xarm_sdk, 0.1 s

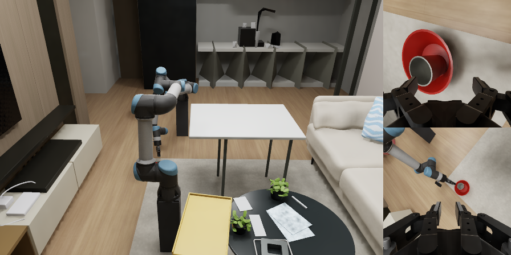R -106 -160 -199, -8 48 -87, 62 -66 -42, 24. L -201 149 -942, 13 -48 -87, -22 84 -49, 85. Camera 172 -2320 619, -2 89 -45, 100 2 0
right.set_servo_cartesian([-105.7, -160.3, -198.9, -154.2, -14.3, 36.5])
right.set_gripper_position(240)
left.set_servo_cartesian([-201.2, 149.4, -942.1, -150.4, 0.0, -165.1])
left.set_gripper_position(850)

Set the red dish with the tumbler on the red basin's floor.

right.set_servo_cartesian([-105.8, -160.4, -198.8, -154.3, -14.4, 36.6])
right.set_gripper_position(241)
left.set_servo_cartesian([-210.0, 156.6, -951.5, -150.1, 0.4, -166.2])
